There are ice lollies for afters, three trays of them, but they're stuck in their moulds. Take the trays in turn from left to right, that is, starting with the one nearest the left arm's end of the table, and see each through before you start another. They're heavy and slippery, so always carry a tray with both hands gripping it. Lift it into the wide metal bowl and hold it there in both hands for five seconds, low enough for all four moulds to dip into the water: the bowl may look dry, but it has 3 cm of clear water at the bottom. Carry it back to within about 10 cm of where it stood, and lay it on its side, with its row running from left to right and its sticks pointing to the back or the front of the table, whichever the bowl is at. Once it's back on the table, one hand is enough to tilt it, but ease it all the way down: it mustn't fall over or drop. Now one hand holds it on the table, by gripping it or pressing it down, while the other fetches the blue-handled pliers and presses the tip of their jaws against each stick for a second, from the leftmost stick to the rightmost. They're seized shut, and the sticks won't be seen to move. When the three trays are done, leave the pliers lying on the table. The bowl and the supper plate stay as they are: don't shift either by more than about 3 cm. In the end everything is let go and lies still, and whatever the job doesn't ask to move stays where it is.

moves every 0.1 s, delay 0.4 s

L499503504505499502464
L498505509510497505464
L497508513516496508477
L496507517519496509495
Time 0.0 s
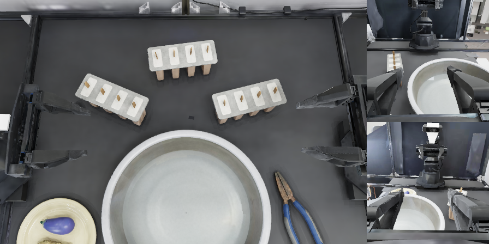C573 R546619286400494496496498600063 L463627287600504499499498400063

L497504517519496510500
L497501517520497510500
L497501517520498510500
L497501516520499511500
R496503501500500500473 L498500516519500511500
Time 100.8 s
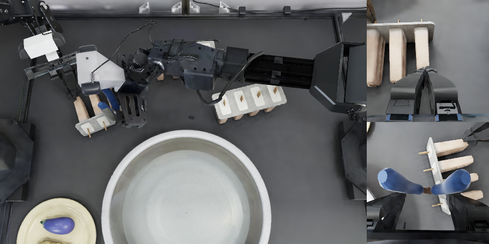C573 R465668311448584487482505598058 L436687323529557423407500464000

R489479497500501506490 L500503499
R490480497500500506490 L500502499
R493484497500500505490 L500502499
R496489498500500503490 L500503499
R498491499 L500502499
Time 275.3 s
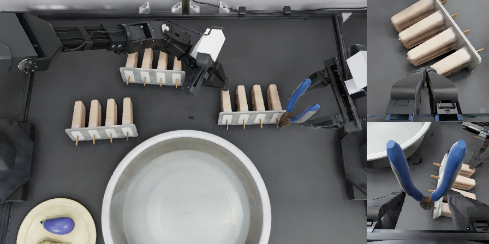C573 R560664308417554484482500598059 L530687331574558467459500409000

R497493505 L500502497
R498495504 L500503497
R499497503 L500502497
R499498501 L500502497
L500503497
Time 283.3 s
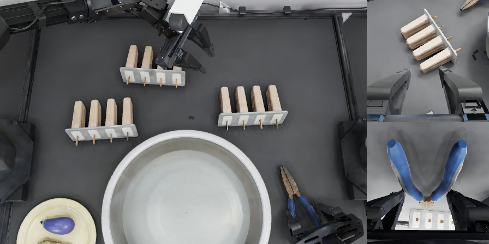C573 R567694258484583554406503467059 L517663336573558465457499410039

R494498492497499502490
R493496492497499503490
R494495492497499503490
R494495492497499502490
R494495493497500502514
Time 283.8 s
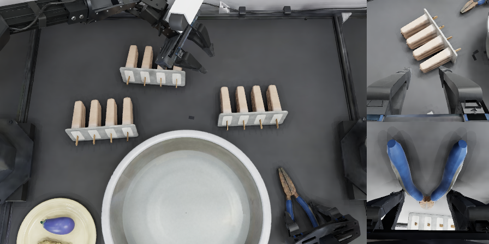C573 R567697258484582554406503467059 L517663336573558465457499410039

R494495492497500502500
R495495493497500502500
R496496495
R497497497
R498498498
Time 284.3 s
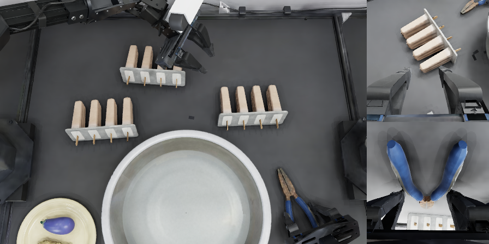C573 R566697257483582554406502467060 L517663336573558465457499410039

hold
hold
hold
hold
hold
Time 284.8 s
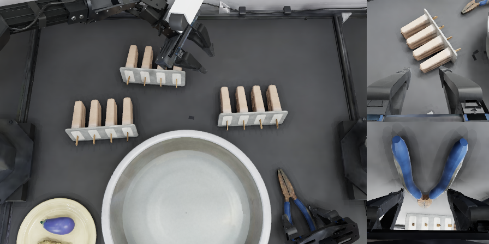C573 R565696256482583552406500466062 L517663336573558465457499410039

hold
R500492500
R500484500
R501468497
R503457495
R506451490
R508450487
R507460487
R505471490
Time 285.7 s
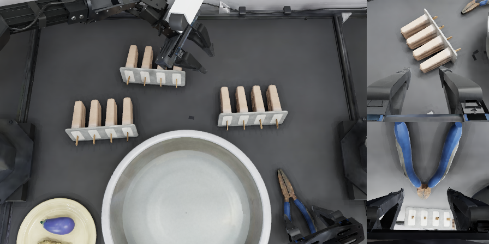C573 R565688255481583552406500466062 L517663336573558465457499410039

R503485494
R502494496
R502498497
R501500497
R501500498
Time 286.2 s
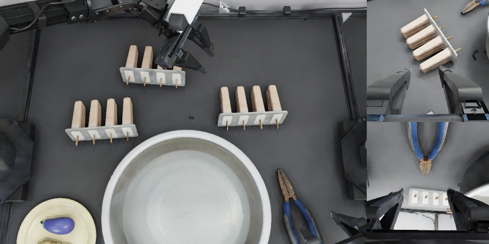C573 R567671251481583552406499467062 L517663336573558465457499410039

R501500498
hold
hold
hold
hold
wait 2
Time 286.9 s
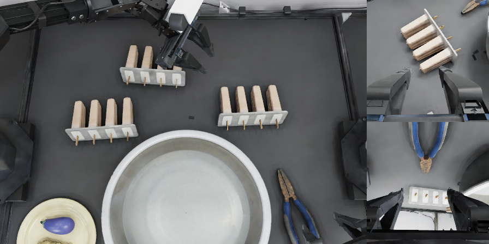C573 R567670251481583552406500466062 L517663336573558465457499410039

hold
hold
hold
hold
hold
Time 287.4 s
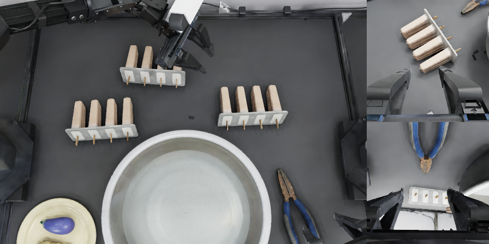C573 R567670251481584552406500466062 L517663336573558465457499410039

hold
hold
hold
hold
hold
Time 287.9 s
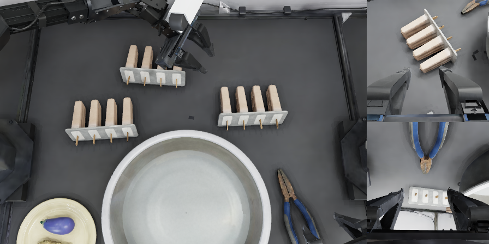C573 R567670251481583552406500466062 L517663336573558465457499410039

done
